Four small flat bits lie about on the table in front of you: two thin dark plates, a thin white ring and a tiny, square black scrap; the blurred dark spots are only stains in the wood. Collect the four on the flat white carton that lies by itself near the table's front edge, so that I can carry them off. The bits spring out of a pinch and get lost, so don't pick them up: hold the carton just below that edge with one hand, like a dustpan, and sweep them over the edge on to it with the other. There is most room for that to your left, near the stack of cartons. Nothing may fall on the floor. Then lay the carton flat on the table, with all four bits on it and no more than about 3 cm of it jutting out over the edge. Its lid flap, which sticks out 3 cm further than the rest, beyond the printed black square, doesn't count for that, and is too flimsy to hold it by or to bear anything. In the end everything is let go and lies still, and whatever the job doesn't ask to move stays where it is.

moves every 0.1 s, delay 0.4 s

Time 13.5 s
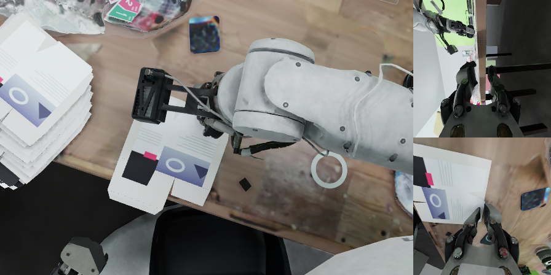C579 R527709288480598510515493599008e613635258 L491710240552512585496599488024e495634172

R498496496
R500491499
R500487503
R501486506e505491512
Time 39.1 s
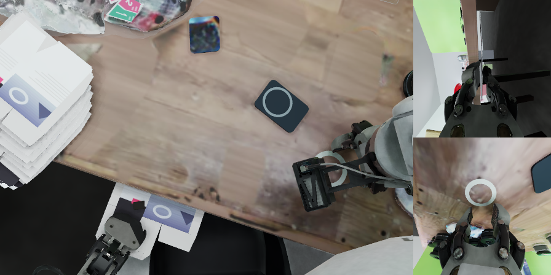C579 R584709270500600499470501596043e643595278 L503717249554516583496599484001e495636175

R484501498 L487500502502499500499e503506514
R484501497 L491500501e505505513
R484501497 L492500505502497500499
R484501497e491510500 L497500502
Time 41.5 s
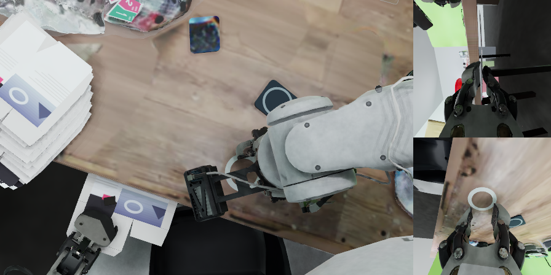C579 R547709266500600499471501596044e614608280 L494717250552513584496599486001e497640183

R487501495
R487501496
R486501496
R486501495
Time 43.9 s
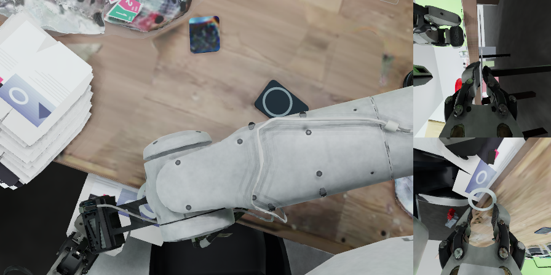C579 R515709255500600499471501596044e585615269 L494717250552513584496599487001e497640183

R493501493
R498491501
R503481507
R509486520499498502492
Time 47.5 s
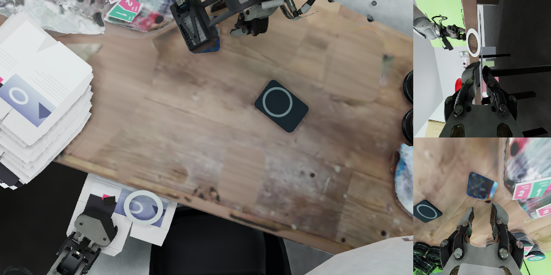C579 R537707322484598490455502589037e593607276 L494717250552513584496599487001e497640183

R502503501
R502503500
R502504499
R500503499
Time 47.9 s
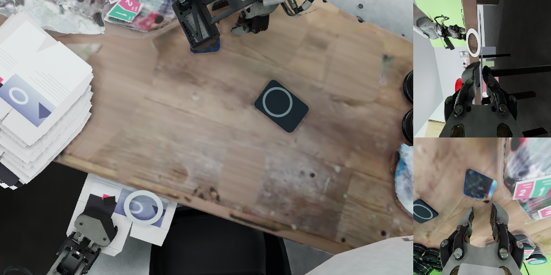C579 R538709324485598490454502589037e589607275 L494717250552513584496599487001e497640183

R500502499
R501502498
R501502498e505502501
R501502498e505502501
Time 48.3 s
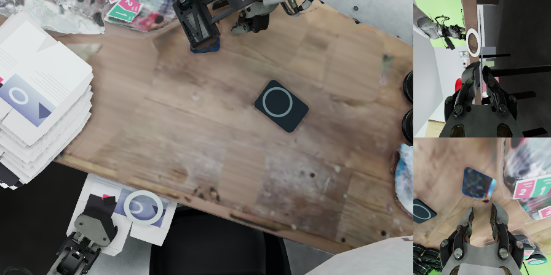C579 R538709324485598491454501589037e587607274 L494717250552513584496599487001e497640183

R501502498e505502501
R501502498e505502501
R501502498e505502501
R501502498e505502501
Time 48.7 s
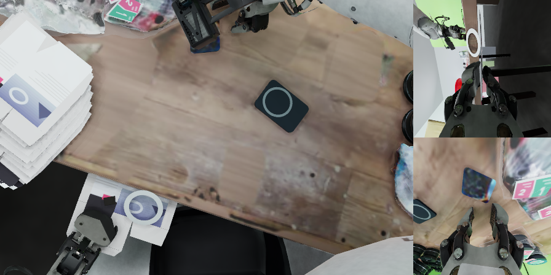C579 R538709324485598491454501589037e587607274 L494717250552513584496599487001e497640183

R501502498e505502501
R501502498e505502501
R501502498e505502501
R501502498e505502501
R501501498 L500500499
R501499498 L499499498
R498499497 L498499494500500500499
R496500498 L498499491
R490500496 L497498489499500500499
R487500495 L497498488e493494485
R486500492 L497498486498501501499e493493485
R488500491 L497498486e493493485
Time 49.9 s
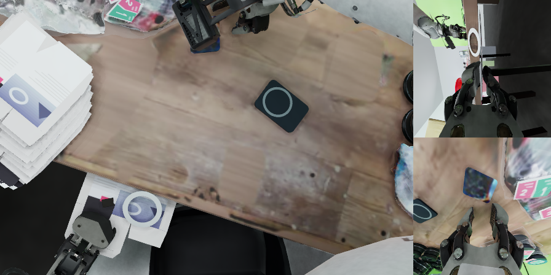C579 R537709324486599490454502589037e586607274 L493716247552514584496599486001e496639181

R489500488e509493507 L498497485
R489500484e512492509 L497497486
R489500483 L496498489499499500499
R489500483 L497498490
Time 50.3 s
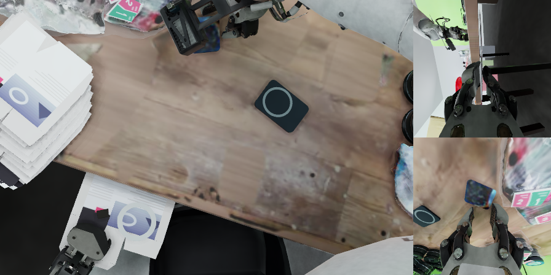C579 R534709322486599491454502589037e585607273 L492715243552515584495599485001e495637177

R490500483 L498498493e497496492
R490500484 L499499495
R491500484
R491500484
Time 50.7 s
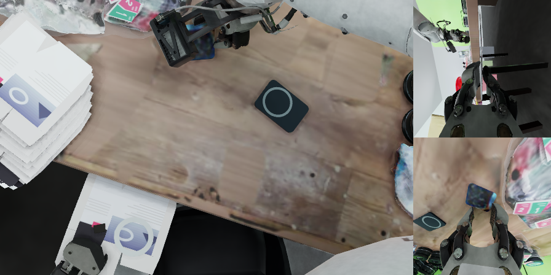C579 R531709317486599491454501589037e587605276 L491714239552516584496599484001e495636175

R491500484
R491500484
R491500484
R491500484
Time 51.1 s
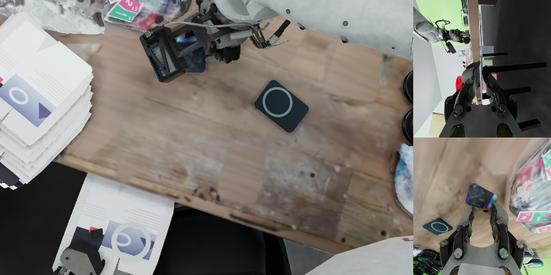C579 R528709311486599491454501589037e588603277 L490714238552516584496599484001e495635174

R491500484
R491500484
R500500500
R500500500500500500500
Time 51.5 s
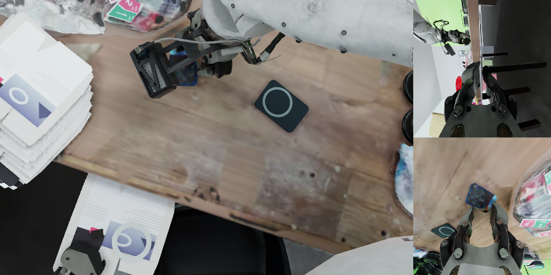C579 R525709306486599491454501589037e589603277 L490714237552516584496599484001e495635173

R503500506
hold
hold
hold
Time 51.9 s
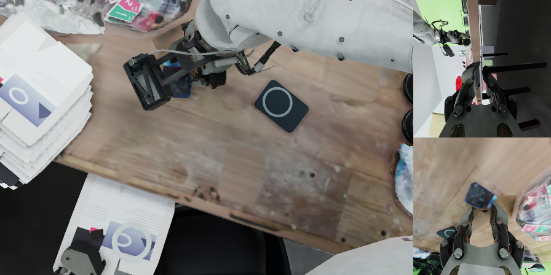C579 R524709304486599491454501589037e589602277 L490714237552516584496599484001e495635173

R503499501e502499501
R507498503e506497503
R508497505e507496504
R505498505e504497502
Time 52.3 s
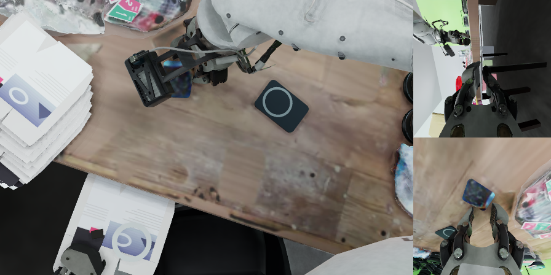C579 R524709304486599491454501589037e590602278 L490714237552516584496599484001e495635173

R501499502
hold
hold
hold
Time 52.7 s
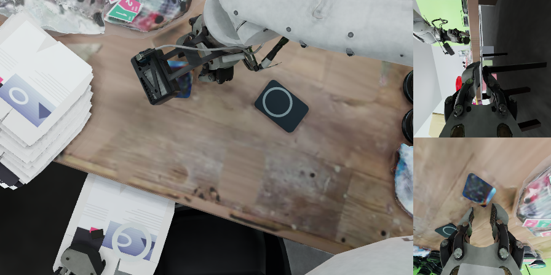C579 R526709305486599491454501589037e591601278 L490714237552516584496599484001e495635173

R502492501501500499507
R504485501501500498507
R503492502501500498496
R502502502501500498494
R502507500
R502508499
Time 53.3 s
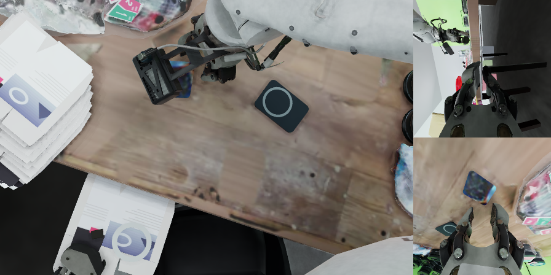C579 R527706305488599492454501589042e591600279 L490714237552516584496599484001e495635173

R502507500500500498500
R502505500
R500503499
R500503499
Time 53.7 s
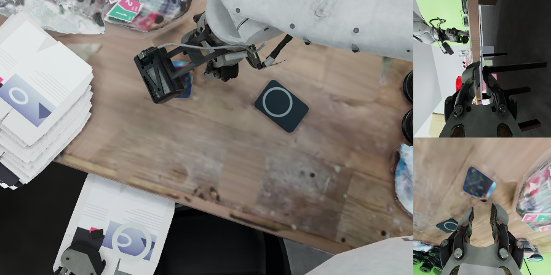C579 R528708306490599493455501589037e591600279 L490714237552516584496599484001e495635173

R500503500e503507498
R500504500e503507498
R499502499
R500502499
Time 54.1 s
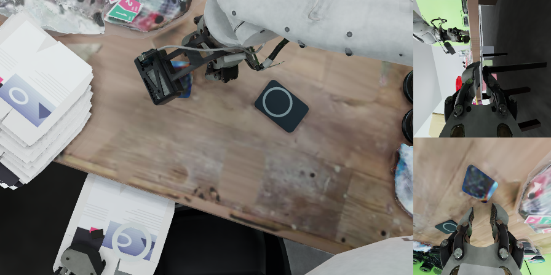C579 R528709306491599493455502589037e590601278 L490714237552516584496599484001e495635173

R500502498
R500502498
R500502498
R500502498
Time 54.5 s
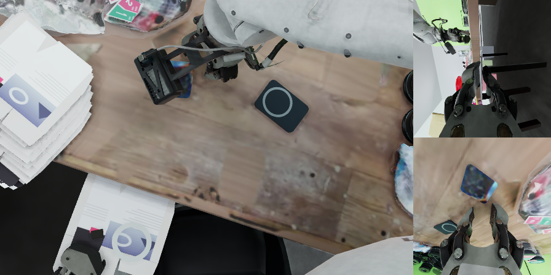C579 R529709306491599494454502589036e591602278 L490714237552516584496599484001e495635173

R500502498
R500502498
R500502498
R500502498
R500502498
R500502498
R500502498
R500501498
R500499498
R498499497
R496500496
R491500494
R488500492
R487500491
R487500492
R489500490
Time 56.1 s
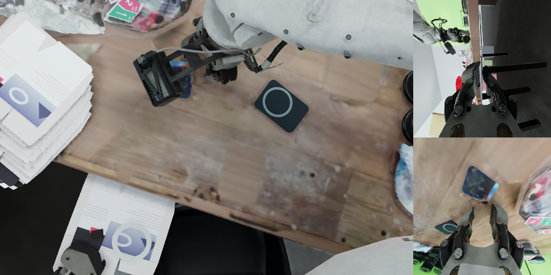C579 R528709305492599494454502589036e590603278 L490714237552516584496599484001e495635173

R490500488
R491500486e503506498
R491500485e503507498
R490501485
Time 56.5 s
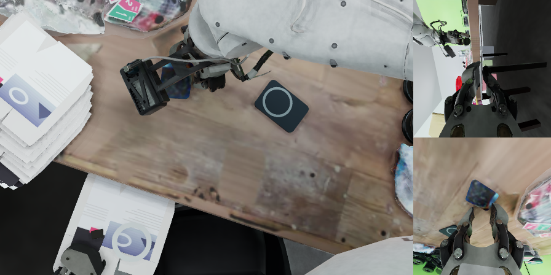C579 R523709301492599494455502589036e588604276 L490714237552516584496599484001e495635173

R492500487
R491500485
R491500484
R491500485
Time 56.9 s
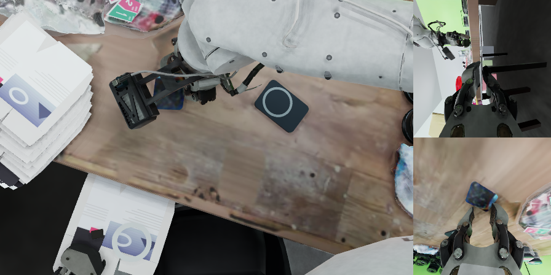C579 R520709297492599494455502589036e587605276 L490714237552516584496599484001e495635173

R491501485e501508496
R491501485e501510496
R490501484
R491500485
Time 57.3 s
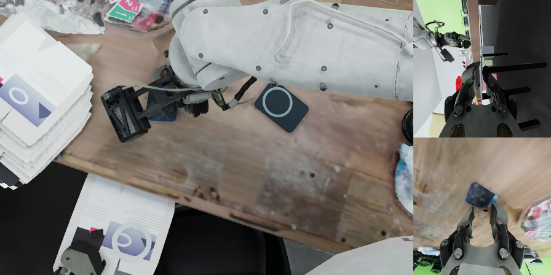C579 R518709292492599494455502589036e587606275 L490714237552516584496599484001e495635173

R491500485
R491500485
R492500486
R492501486e500510495
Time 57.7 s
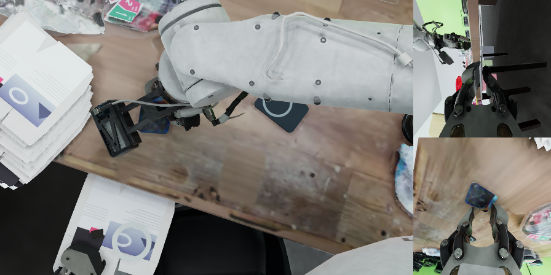C579 R515709287492599494455502589036e586608273 L490714237552516584496599484001e495635173

R491501485e500511494
R490501484
R491500485
R492500485
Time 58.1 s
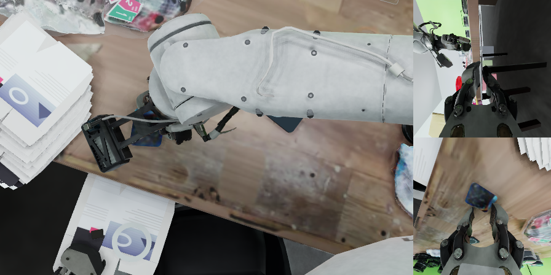C579 R512709283492600495454501589036e585609272 L490714237552516584496599484001e495635173

R492500485
R492501486
R492501486e498510493
R493501486500499501500e501511493
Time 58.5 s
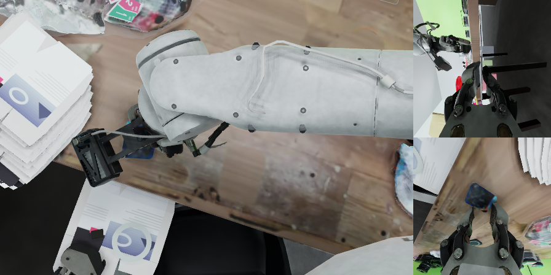C579 R509709277491599494455502589036e584612270 L490714237552516584496599484001e495635173

R491501483498500502500
R492500485498500503500
R493500486498500503500
R493501487
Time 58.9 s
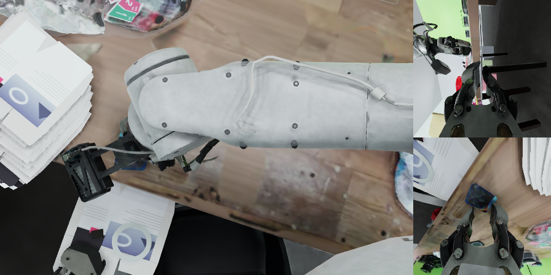C579 R506709272491599494454501589036e583614268 L490714237552516584496599484001e495635173

R493501487499500502500
R492500486498500503500e503511494
R493500487498500503500e504512494
R492501485497501503500
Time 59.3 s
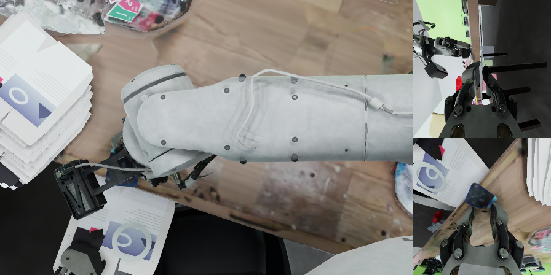C579 R504709268488599493454501589036e583616267 L490714237552516584496599484001e495635173

R492501486498500503500
R492500486498500503500
R500500500500500500500
R500500500500500500500
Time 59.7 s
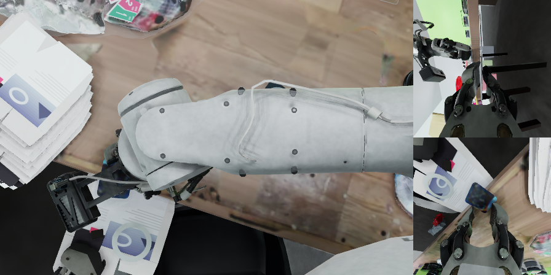C579 R501709263484598491454501589036e584618266 L490714237552516584496599484001e495635173

R499500503
hold
hold
hold
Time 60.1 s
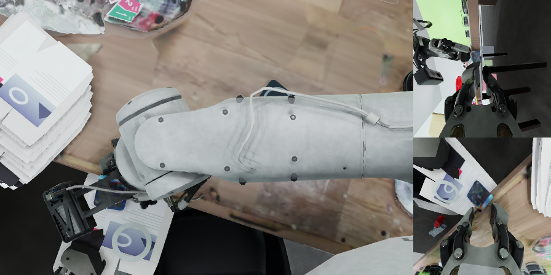C579 R501709262484598490454501589036e584619265 L490714237552516584496599484001e495635173

hold
R500495501e501498502
R500485501e504495506
R500481501e504494507
R499489501e502496504
R500497501
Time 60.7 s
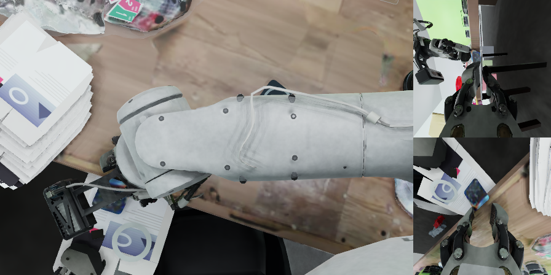C579 R500709261483598490455501589036e584618266 L490714237552516584496599484001e495635173

hold
hold
hold
R511497506500499500508 L500500499
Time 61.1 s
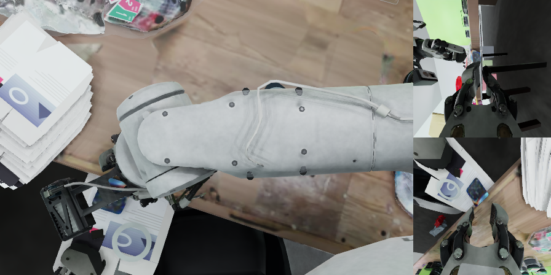C579 R500704262483598490455501589036e587617268 L490714237552516584496599484001e495635173

R521495510500498501508 L500499498
R530494515499498501505 L499499497
R532493515499498501500 L499499496
R533493517499498502500 L499499495499500501499
R520496510 L499499496
R521496511500498501500 L500499497
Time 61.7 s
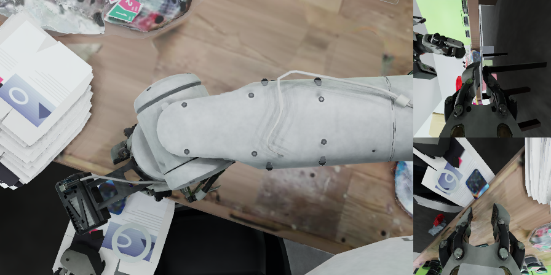C579 R508703265482598489453502588043e592616271 L490714237552516584496599484001e495635173

R526494512499497502500 L499499496
R534494518 L498499495
R522495512500499501500 L499499497
R520495510 L499500498
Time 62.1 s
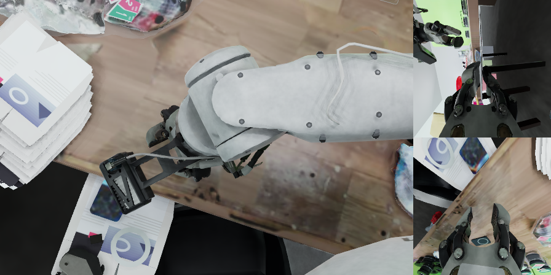C579 R519701270481597486449502586043e606614276 L490713235552517584495598483001e495634171

R526494512499497501500 L500500498e496497496
R534494517500497501500 L500500498499501500499e496497495
R521496512
R521496511500499501500
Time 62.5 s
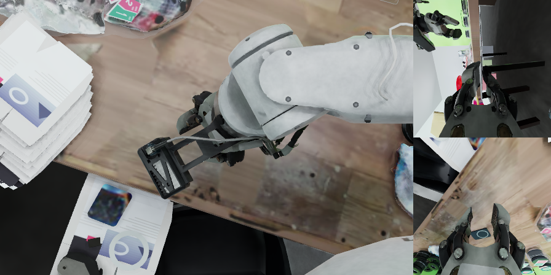C579 R528699275480597485448502585043e615611278 L489713234552517584495598483001e494634171

R527494512499498502500
R535494518499498501500
R521496511
R520495511500499501500
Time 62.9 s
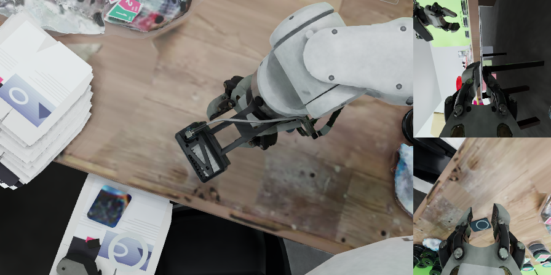C579 R539697281478596484445502583043e625608279 L489713234552518583494598482001e493633170

R527494512499498502500
R535494518500498501500
R521496511e513483502
R519495510500499501500e510481503
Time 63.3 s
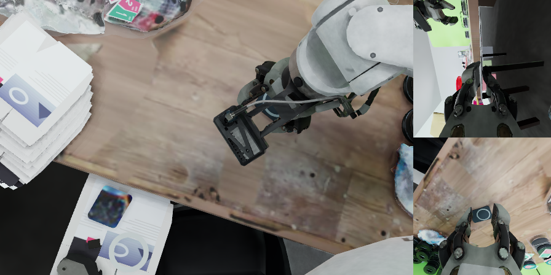C579 R548695285477596481442502582043e633605278 L489713234552518583495598482001e493633170

R525495511
R527497514500499500500
R520497509
R516498507499499501500e505483503
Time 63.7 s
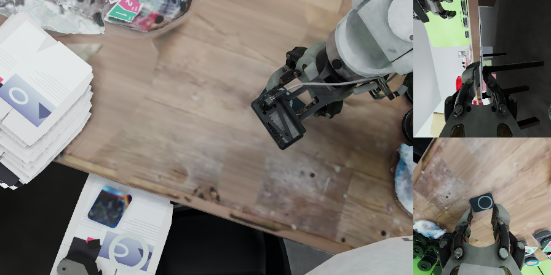C579 R557693290476595480440502580043e640601277 L489713234552518583495598482001e493633170

R512497507e502480505
R514499508
R510499506
R509500504e499487503
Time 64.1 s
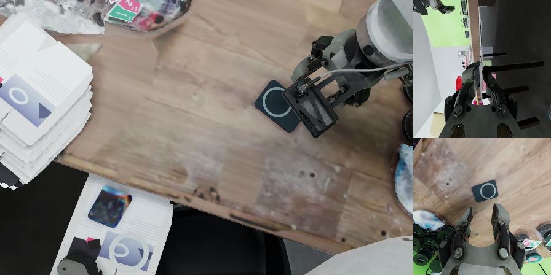C579 R566692294474594478439502579043e645596277 L489713234552518583495598482001e493633170

R508499504e497484505
R509499505500499499500
R508499504
R506500503
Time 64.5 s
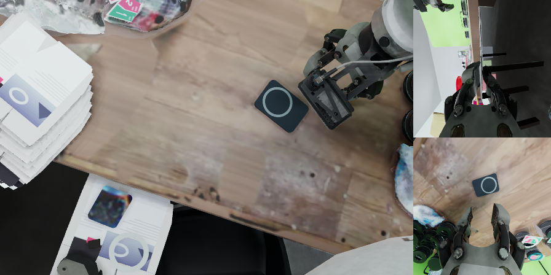C579 R569692296474594478439502579043e645592278 L489713234552518583495598482001e493633170

R504500502e496489503
R502500501e495489504
R502500501
hold
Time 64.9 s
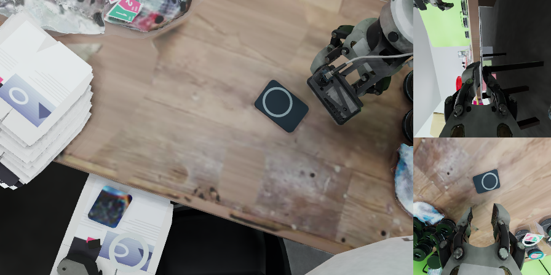C579 R571691297475594478438502579043e645588279 L489713234552518583495598482001e493633170

hold
hold
hold
R500512500 L500500501
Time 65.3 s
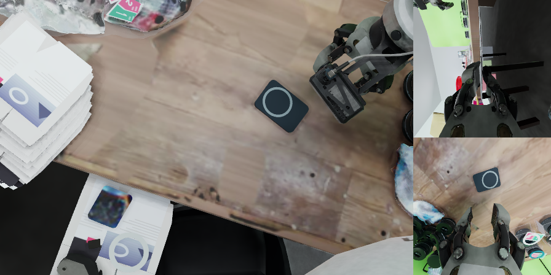C579 R572691297475594478438502579043e644586279 L489713234552518583495598482001e493633170

R500524499 L501500503
R501534497 L502501505
R500537496e482513505 L502502507501500500499
R500531497e482508506 L502501507
R502520498 L502501505
R500512498 L501501504
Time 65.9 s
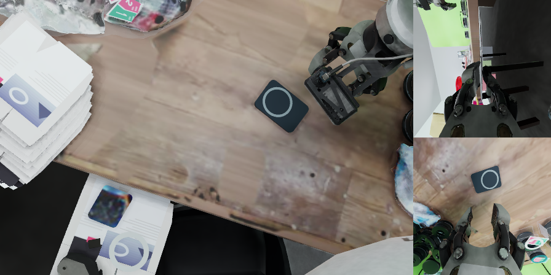C579 R571700297475594478438501579043e640590280 L490713235552518583495598482001e494633170

R495508495 L501500503
R492505494
R488503491e489497504
R484501488e488496505
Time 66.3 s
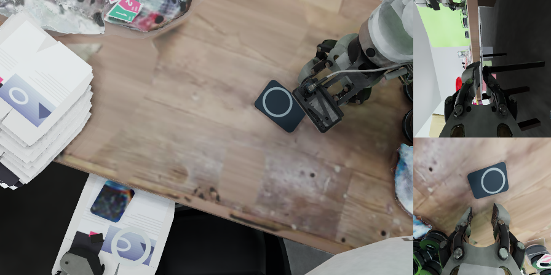C579 R571707296475594478438502579043e636593281 L490713236553518583494598482001e494634171

R483500486
R482500487
R480500486
R479500485
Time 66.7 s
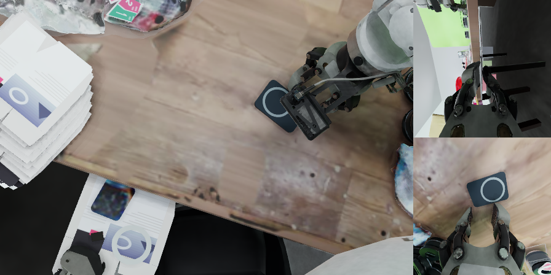C579 R567709293475594478439502579043e633594282 L490713237553518583494598483001e494634171

R479500485
R479500486
R479500486
R479500486
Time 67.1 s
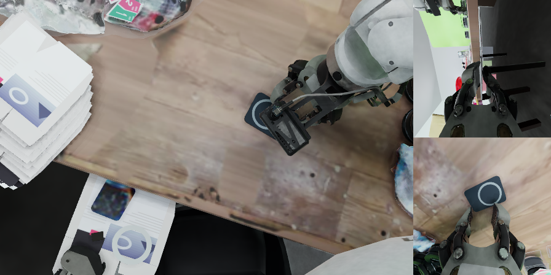C579 R559709287476595479439502579043e628595283 L490713237552518583495598483001e494634171

R480500486
R481500486
R482500487
R482500487
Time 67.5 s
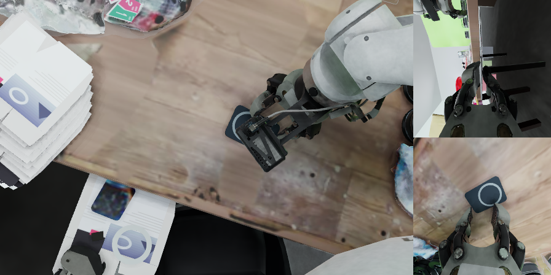C579 R551709282476595478438502579044e624596283 L490713237552518583495598483001e494634171

R483500488
R484500488
R485500489
R485500489
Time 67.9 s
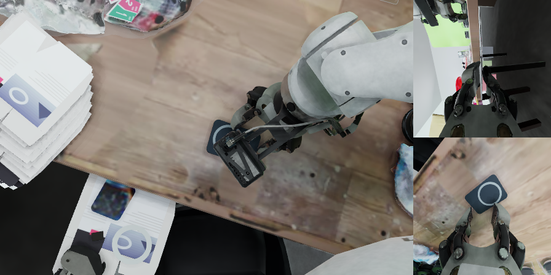C579 R544709277475595478438502579044e619598283 L490713237552518583495598483001e494634171

R486501490
R486501491
R487501491
R488501491
